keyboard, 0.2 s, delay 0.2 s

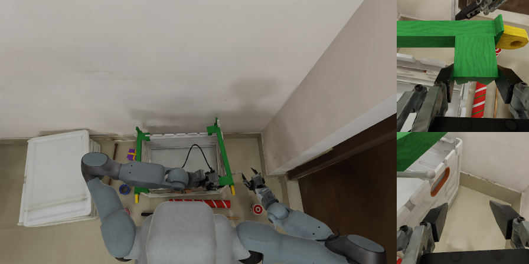R 290 1227 258, -28 57 77, 89 -14 43, 60. L 143 1193 195, 74 67 7, 18 -9 -98, 46. Camera 1568, 1 93 37, 100 -2 0

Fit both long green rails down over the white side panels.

R> d4 f1 s3 e2 j2 L> f9 s2 i1 e2 j1 x45
